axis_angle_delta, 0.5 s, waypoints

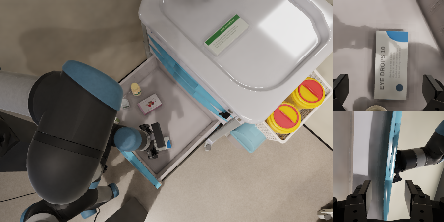R 118 21 -433, 75 -12 65, -64 11 76, 36. L 386 -77 -263, 23 -11 -97, -44 -90 0, 75. Camera 350 -197 755, 16 17 -97, 73 -68 0

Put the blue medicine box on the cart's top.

right position: 0.0 0.0 0.0; rotation: 0.83 -0.29 0.48 0.1; gripper: 3.6
left position: -0.5 -0.4 -1.6; rotation: -0.09 0.00 -1.00 1.2; gripper: 7.5
